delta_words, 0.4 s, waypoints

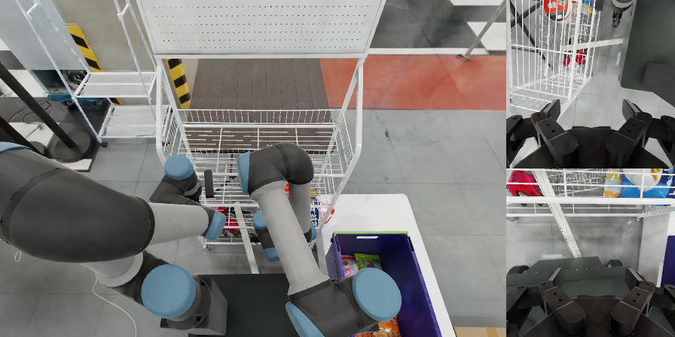R 54 1319 428, 11 99 1, 99 -11 -2, 85. L -217 924 456, -1 99 12, 13 12 -98, 85. Camera 1817, -1 84 54, 100 1 0

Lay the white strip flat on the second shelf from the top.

R left 45 down 166 near 5 tipaway 2 ccw 10 L right 2 down 63 away 4 tipaway 1 cw 9 tipleft 2
